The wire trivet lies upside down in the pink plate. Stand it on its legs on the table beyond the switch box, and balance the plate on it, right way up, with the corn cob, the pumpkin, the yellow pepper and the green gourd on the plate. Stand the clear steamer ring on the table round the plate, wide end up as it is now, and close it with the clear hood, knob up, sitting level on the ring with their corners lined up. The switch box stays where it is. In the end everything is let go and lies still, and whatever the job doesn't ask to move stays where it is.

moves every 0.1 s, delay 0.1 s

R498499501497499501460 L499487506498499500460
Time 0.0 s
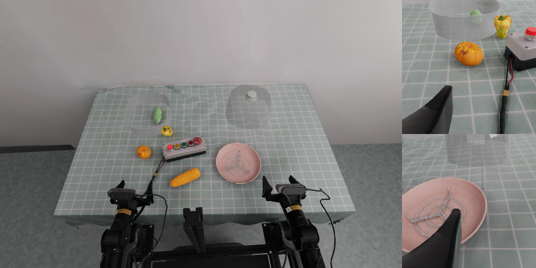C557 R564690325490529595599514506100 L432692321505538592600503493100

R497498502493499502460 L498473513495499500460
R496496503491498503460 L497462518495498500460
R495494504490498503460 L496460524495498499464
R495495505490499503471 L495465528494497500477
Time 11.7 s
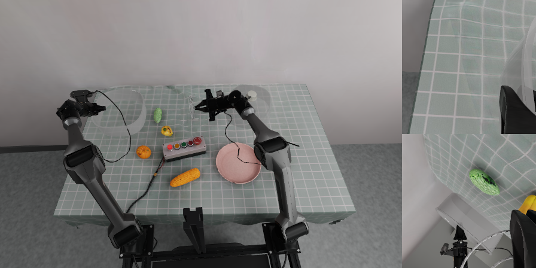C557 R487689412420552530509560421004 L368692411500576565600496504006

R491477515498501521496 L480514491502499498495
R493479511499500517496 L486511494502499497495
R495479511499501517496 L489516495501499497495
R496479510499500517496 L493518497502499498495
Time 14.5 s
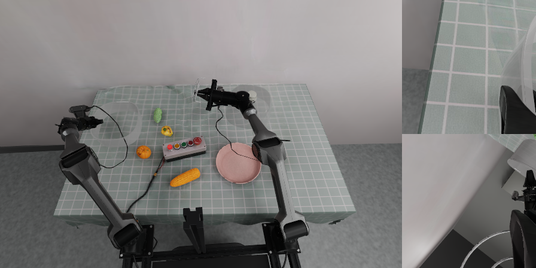C557 R486679424407513534477553418004 L361709408501575566600494505006

hold
R500502500
L501500500500500500525
L501500500500500500525
L500499500500500501517
L499497502
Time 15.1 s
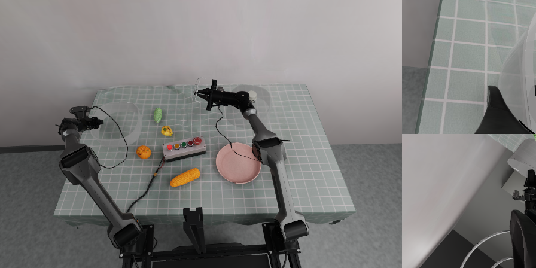C557 R486679424407513534477552418004 L362710407502575566600493505029

L499496502
L499497502
L499497502
L500477493
L500459484
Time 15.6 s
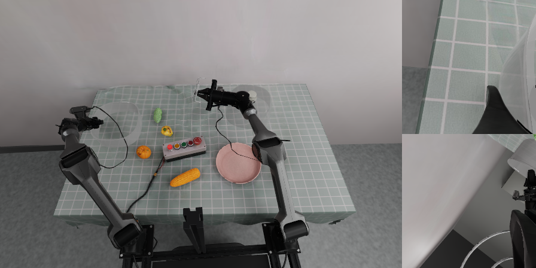C557 R486679424407513534477552418004 L361709407501575566600493506029

L512448482501501497500
L523448484501502494500
L536467493500503490500
L543485501500504488500
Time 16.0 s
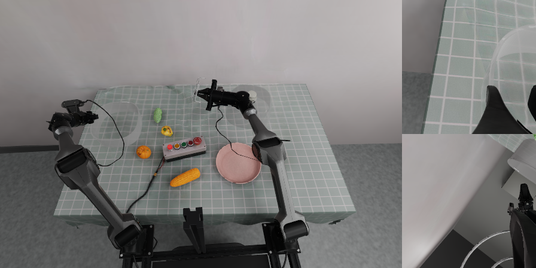C557 R486679424407513534477552418004 L365691403504572569599490505029

L548496507500504486500
L538500507500504489500
L538498507500503489500
L541495507500504488500
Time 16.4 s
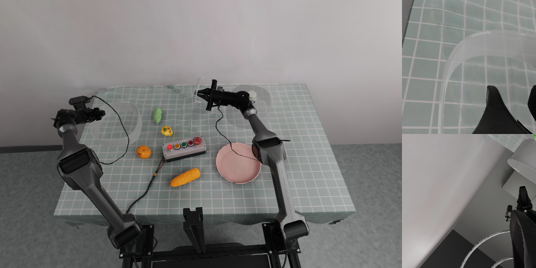C557 R486679424407513534477552418004 L377690405514571569598480501029

L546494507500504487500
L536495505500503490500
L538495504500503489500
L542494503500504488500
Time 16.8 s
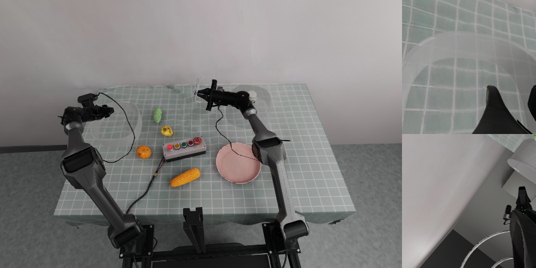C557 R486679424407513534477552418004 L387689407522569569596471499029

L547493503500504486500
L536494502500504489500
L538493501500504489500
L542492500499504488500
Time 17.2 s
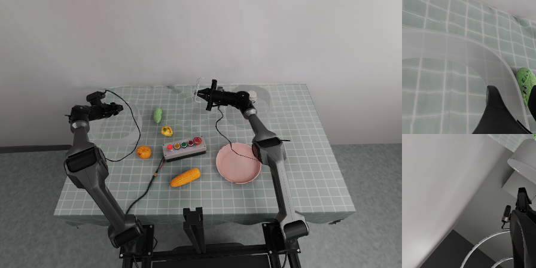C557 R486679424407513534477552418004 L399687409532565568591459495029

L547491500499504487500
L537493500499504489500
L538493498499505489500
L541492497498505488500
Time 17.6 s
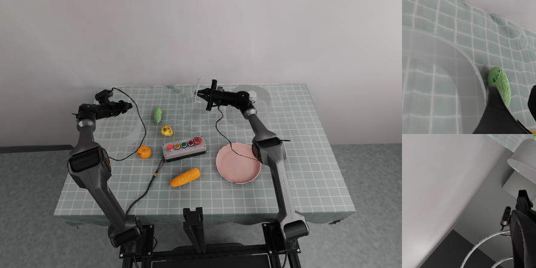C557 R486679424407513534477552418004 L411684409541562567586450493029

L546490496498505486500
L537492496499504489500
L538491495498504489500
L540490494498505488500
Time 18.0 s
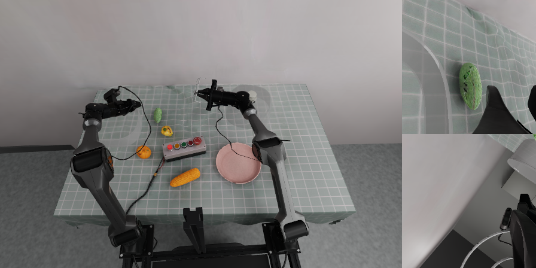C557 R486679424407513534477552418004 L422682409550557565580441491029

L546488492497505486500
L537491493498505489500
L537490492498505489500
L539489490497505488500
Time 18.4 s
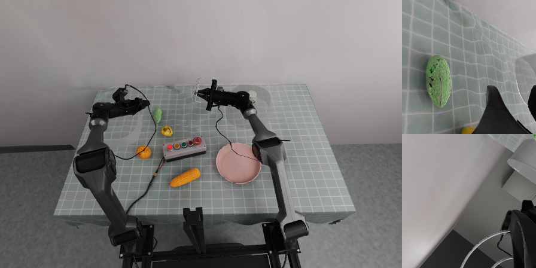C557 R486679424407513534477552418004 L433679407559552562572432489029

L544487488497506486500
L535490491497505489500
L536489489497505489500
L538488487497506488500
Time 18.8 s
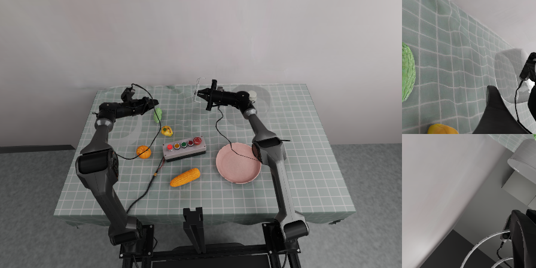C557 R486679424407513534477552418004 L443676405566547559565425489029

L544486485496506486500
L535489487497506489500
L534488486496506488500
L536486484496506487500
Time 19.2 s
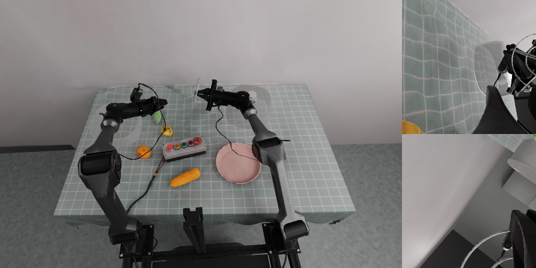C557 R486679424407513534477552418004 L454673402573541555555417489029

L539485482495506486500
L533487484496506489500
L528488485497506491500
L524490486497505492500
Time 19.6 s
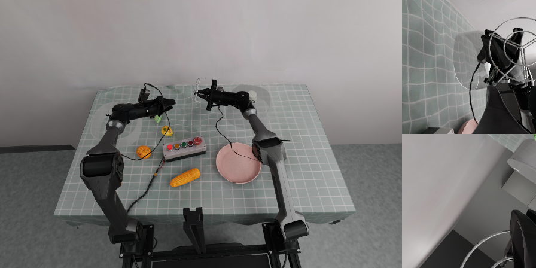C557 R486679424407513534477552418004 L464669398580534550544411490029

L522491487497505492500
L520491488497504492500
L517492489498504493500
L515493490498504494500
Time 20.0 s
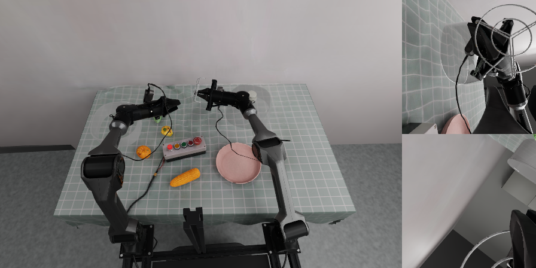C557 R486679424407513534477552418004 L469667395583530547538408492029

L513494491498504495500
L513494491498504496500
L513495491498503496500
L513494490499503495500
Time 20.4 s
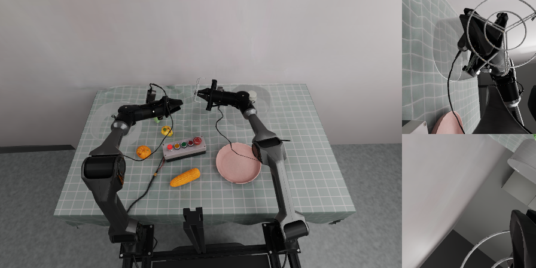C557 R486679424407513534477552418004 L472666394585528545535407492029

L510496492499503496500
L507497494499503497500
L505497495500503498500
L505497495500503498500
